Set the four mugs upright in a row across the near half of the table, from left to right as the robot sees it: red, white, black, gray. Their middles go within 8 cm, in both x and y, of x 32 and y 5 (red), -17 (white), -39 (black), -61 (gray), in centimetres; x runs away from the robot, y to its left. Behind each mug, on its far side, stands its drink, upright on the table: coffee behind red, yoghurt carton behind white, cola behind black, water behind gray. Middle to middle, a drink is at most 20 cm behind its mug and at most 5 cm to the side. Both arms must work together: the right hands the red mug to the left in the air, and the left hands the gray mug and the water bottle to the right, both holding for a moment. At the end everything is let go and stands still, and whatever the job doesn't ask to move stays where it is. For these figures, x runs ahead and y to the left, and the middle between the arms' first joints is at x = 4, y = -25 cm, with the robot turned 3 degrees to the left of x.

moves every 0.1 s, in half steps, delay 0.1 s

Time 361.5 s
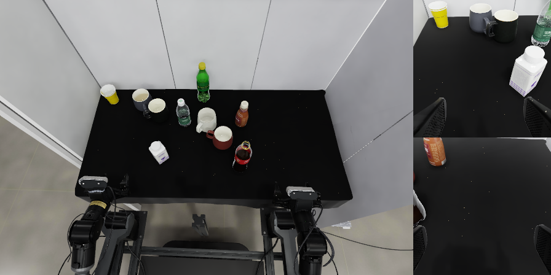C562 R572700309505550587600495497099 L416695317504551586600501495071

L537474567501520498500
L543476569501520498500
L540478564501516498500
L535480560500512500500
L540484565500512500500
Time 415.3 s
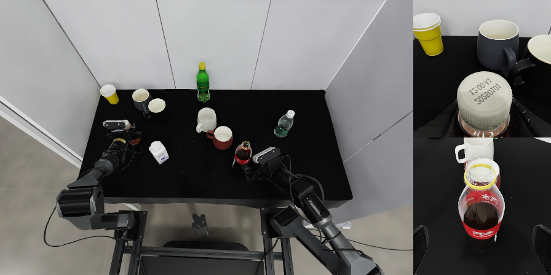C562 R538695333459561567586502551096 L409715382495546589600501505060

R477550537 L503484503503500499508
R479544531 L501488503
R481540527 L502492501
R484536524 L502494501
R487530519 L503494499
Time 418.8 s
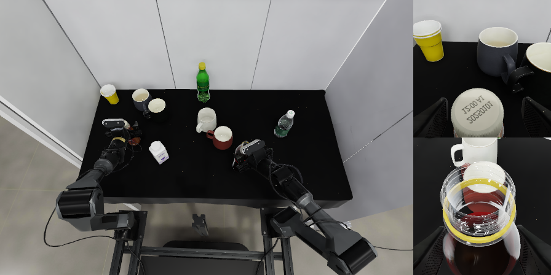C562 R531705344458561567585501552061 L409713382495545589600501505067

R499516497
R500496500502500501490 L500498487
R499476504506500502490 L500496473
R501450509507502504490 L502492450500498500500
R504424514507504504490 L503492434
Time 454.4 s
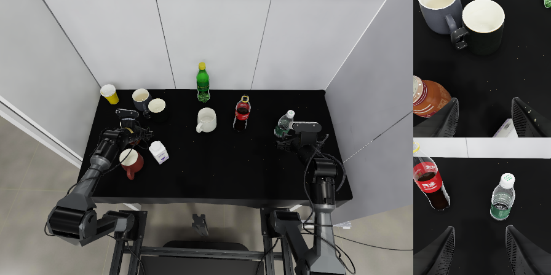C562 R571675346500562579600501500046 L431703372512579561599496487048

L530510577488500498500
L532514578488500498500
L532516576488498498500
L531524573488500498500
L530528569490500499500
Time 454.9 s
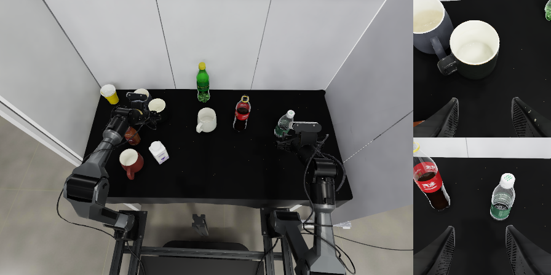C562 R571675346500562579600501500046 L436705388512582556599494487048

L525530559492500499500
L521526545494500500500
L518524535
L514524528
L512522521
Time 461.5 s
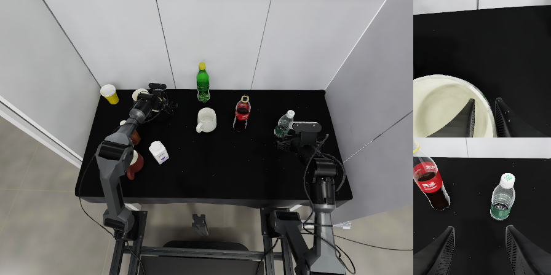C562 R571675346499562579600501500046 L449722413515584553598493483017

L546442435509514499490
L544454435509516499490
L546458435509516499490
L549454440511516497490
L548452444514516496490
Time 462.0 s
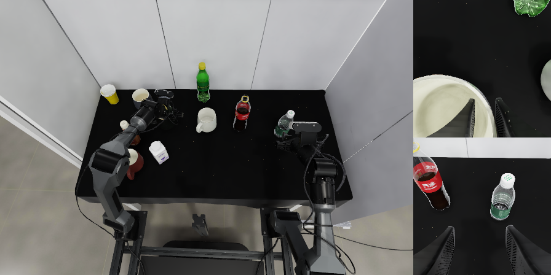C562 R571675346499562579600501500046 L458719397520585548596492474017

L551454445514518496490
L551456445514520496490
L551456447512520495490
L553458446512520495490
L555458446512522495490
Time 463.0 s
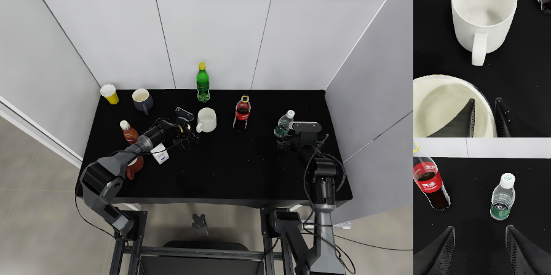C562 R571675346499562579600501500046 L481718368534586539583492445017

L574460461511524493490
L572460467511522493490
L579460471511522493490
L583464477508520494490
L583468479508520494490
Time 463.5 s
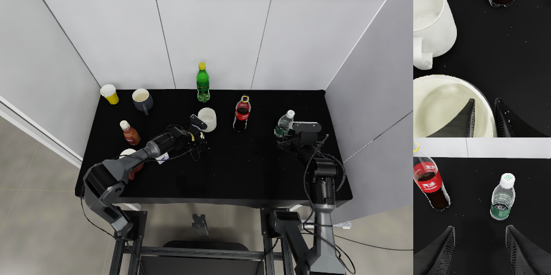C562 R571675346499562579600501500046 L496717359541585534573491432017

L583468483508518496490
L587468486508518496490
L590466487506518494490
L590466487506516494490
L590466487506516494490
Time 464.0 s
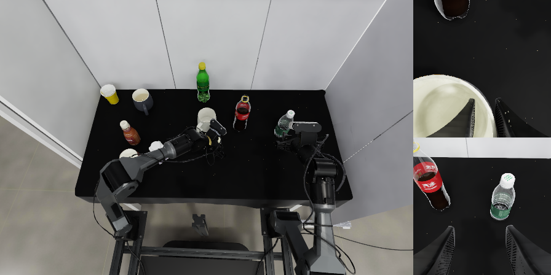C562 R571675346499562579600501500046 L513717354545585528564492423017

L588466487506516494490
L589468485506516494490
L589472485506516494490
L587474484506514494490
L574498486506512494490
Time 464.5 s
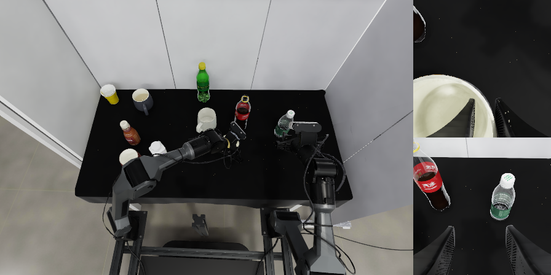C562 R571675346499562579600501500046 L530719350547585523556492417017

L557512491506508494490
L545518498506506494490
L535502507508502490490
L521490507507502492490
L511482506506500494490
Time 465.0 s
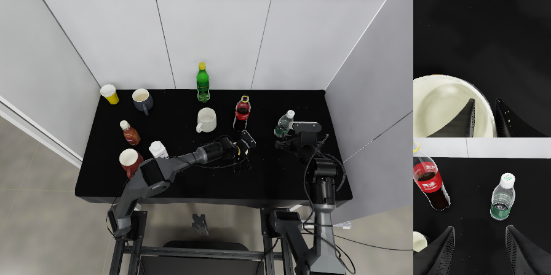C562 R571675346499562579600501500046 L538729346545587519551492415016

L505484504504500495490
L501488503503500497490
L500492500503500499490
L497498501502500501490
L496502499501500503490
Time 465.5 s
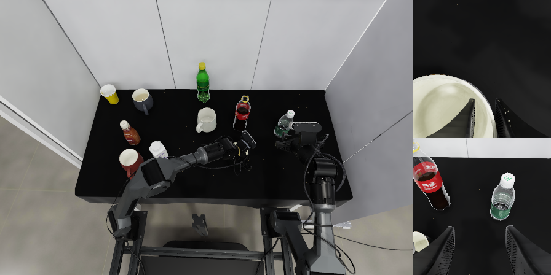C562 R571675346499562579600501500046 L538730346546587519551492415016

L494508498
L493512496499500504490
L493510496
L492510498
L492510498
L492510498
L492510498
L492510498
L492510498
L492510498
L492508498
L494508498
L494508498
L494508498
L494508498
L494508498499500504531
L494508498499500504531
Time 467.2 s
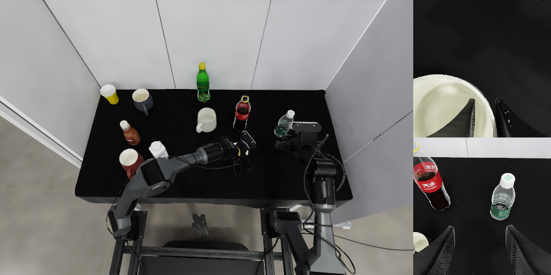C562 R571675346499562579600501500046 L538730346545587519551492414022

L496506499499500504524
L500496500500500500505
L499494502
L499494502
L499496502
L499494502
L499494502
L494476500
L486458498
L461422496501496498500
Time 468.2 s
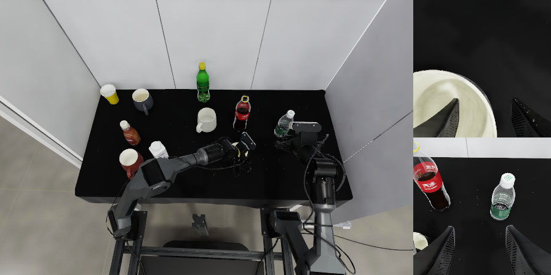C562 R571675346499562579600501500046 L537731345544588518551493414046

L442386498503492497500
L431386513504484493500
L427404531504478493500
L424426538504476493500
L445448533504482495500
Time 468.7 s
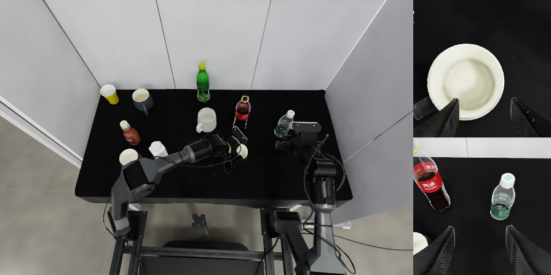C562 R571675346499562579600501500046 L523716346541589522557494418046

L446462535504480495518
L440470542504476493518
L427472550506472494509
L448470544507478492500
L451468547508476490500
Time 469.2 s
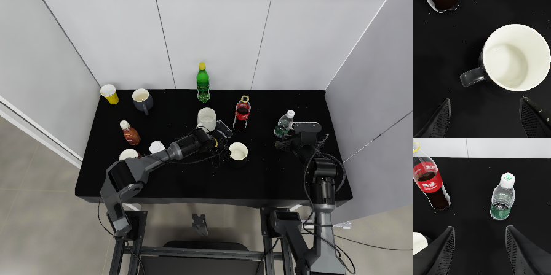C562 R571675346499562579600501500046 L511715351536589527567495426063

L446468550508474490500
L433470556509470490500
L451470547509476490500
L451472547509476490500
L445472552509474490500
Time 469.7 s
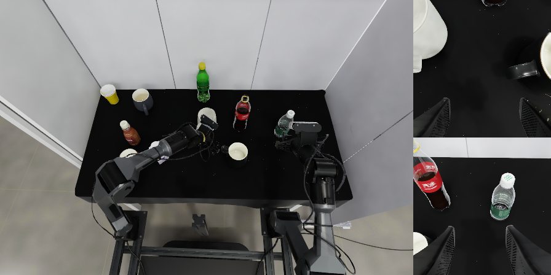C562 R571675346499562579600501500046 L499715359531589534578497438063

L433472556509470490500
L451470547509476490500
L449470547509476490500
L444472549511474493500
L433474556511470493500
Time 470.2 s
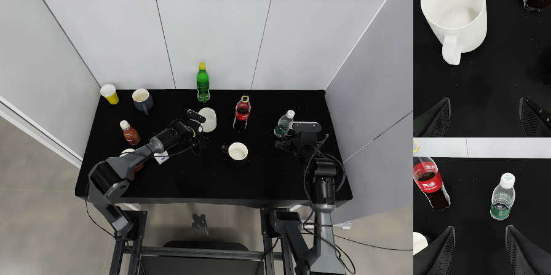C562 R571675346499562579600501500046 L486715366524588540588497452063

L452472545511476493500
L450472545511476493500
L445472547511474493500
L434474554511470493500
L424474559511466493500
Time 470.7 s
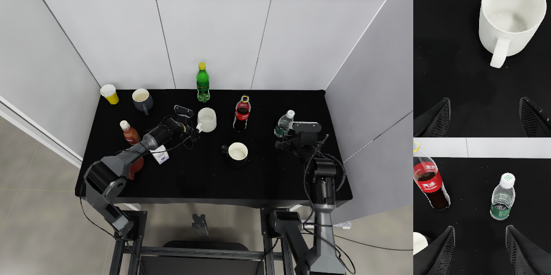C562 R571675346499562579600501500046 L473716374516588545595499468063

L424474559511466493500
L425474557511466493500
L425474557512466495500
L426476560512468495500
L425476562512468495500
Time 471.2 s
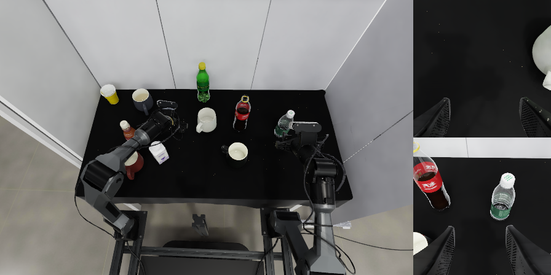C562 R571675346499562579600501500046 L458716383506587549599500488063

L450478549510478495500
L450478549509476497500
L443478553509474497500
L429480557509470497500
L441480544509476499500
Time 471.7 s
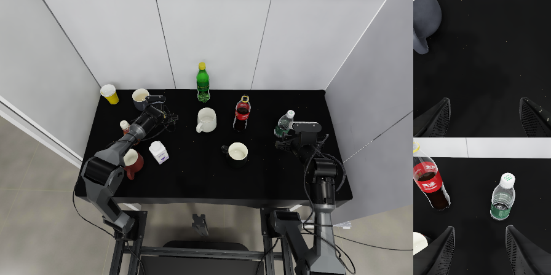C562 R571675346499562579600501500046 L446716391497586552600500506063

L441482544506478500500
L438482547506476500500
L436482549509476499500
L438482543509478499500
L448480538507482498500
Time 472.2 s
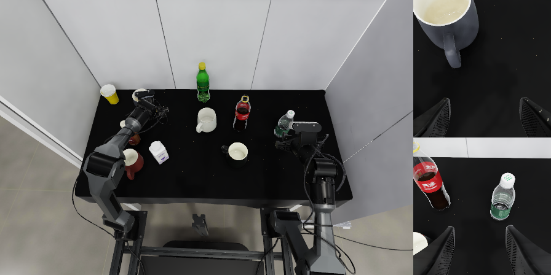C562 R571675346499562579600501500046 L434717398488585551598501521063

L460478533507486498500
L465478529506488500500
L471480524507492498500
L474480523507492498500
L476480522507492498500
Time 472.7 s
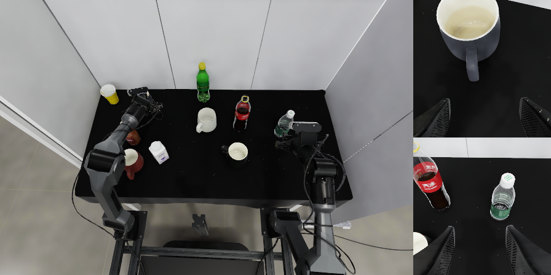C562 R571675346499562579600501500046 L427717402484585551596502528063

L480480523507494498500
L481480521507494498500
L479478520506494500500
L484478516506496500500
L489478513507496498500
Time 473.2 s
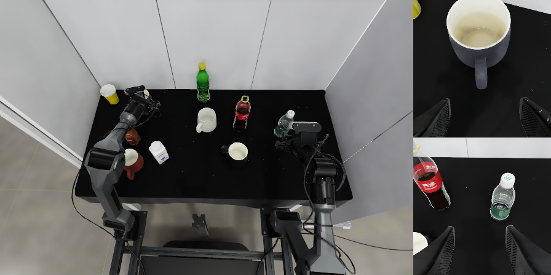C562 R571675346499562579600501500046 L424717404482585550595502530063

L492478512507498498500
L494478513507498498500
L494478511507498498500
L494478511507498498500
L494478511507498498500
L494478511507498498500
L494478511507498498500
L494478511507498498500
L496480511507498498500
L499484508
L501488504
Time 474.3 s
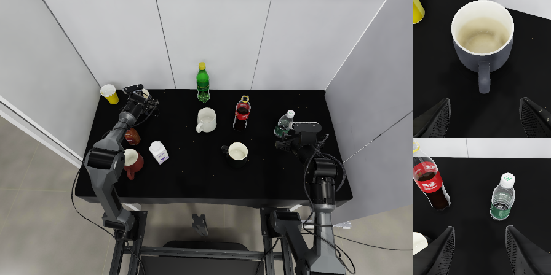C562 R571675346499562579600501500046 L422716406482584551595501532063

L501490504
L501492504
L501492504
L501492504
L501492503
L501492503
L501492503
L501492503
L501492503
L501492503
L501492503
L501494503
L499496502
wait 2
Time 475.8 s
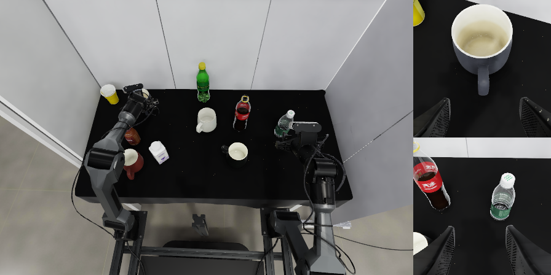C562 R571675346499562579600501500046 L422715406482583552595500532063

hold
L494526511
L489552522
L486564523
L486578518495500503500
L489574513493500502500
L492566512493500502500
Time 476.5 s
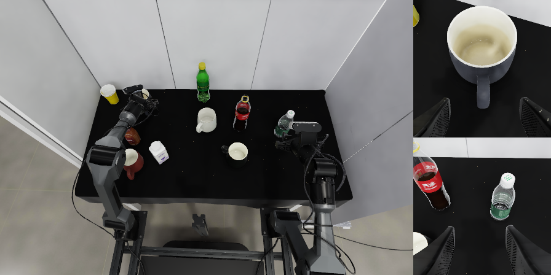C562 R571675346499562579600501500046 L421721410482582555595499532063

L492558510
L494548506
L494542506
L494536504
L494536504
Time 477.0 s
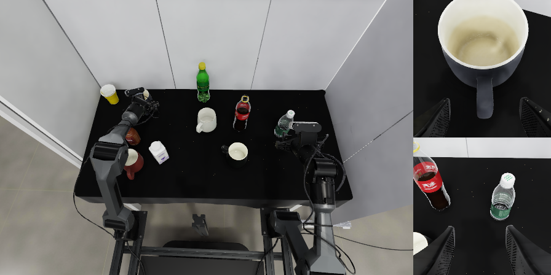C562 R571675346499562579600501500046 L419729413482583554595500532063

L496534505
L496534505
L497532503
L497524501497500501460
L497518501497500501460
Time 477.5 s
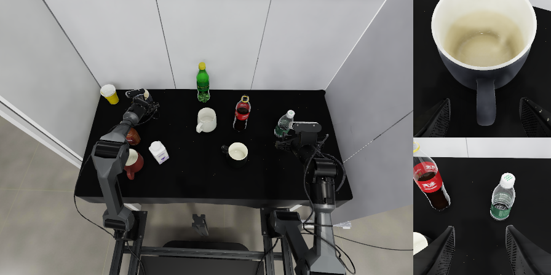C562 R571675346499562579600501500046 L419732414482583553595500532056

L498518499497500501460
L499518497497500501471
L499518497497500501484
L497518497496502501486
L499518497496502501486
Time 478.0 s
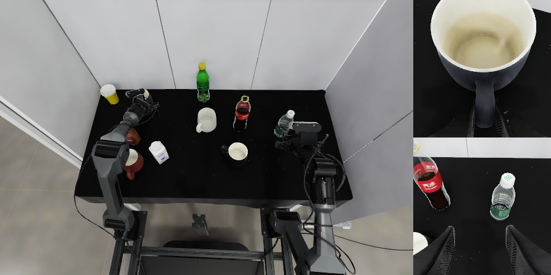C562 R571675346499562579600501500046 L419732414482582554595499532015

L499518497496502501486
L499518497
L499518497
L499518496
L499518497
L499518497
L499518496
L499518496
L499518496
L499518496
L499516497
L499516497
L499516496
L499516496
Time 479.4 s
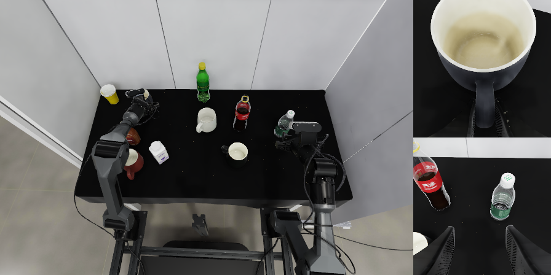C562 R571675346499562579600501500046 L419732414482582554595499532015

L499516496
L499498504502500501490
L498480512506500500490
L498454525513500500490
L499428535521500500490
L500422538521500500490
L501396530521500500490
L502376520518500502490
L501370511516502501490
